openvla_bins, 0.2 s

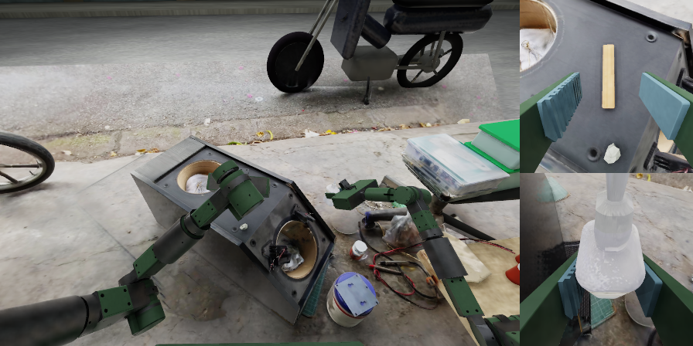R 287 81 889, -41 6 91, 83 -40 40, 36. L -43 57 699, 8 21 98, 99 8 -9, 55. Base. Camera 933, 0 -73 -69

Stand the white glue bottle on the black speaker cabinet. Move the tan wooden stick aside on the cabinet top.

128 128 128 128 128 128 76 128 128 128 128 128 128 166 128 128 128
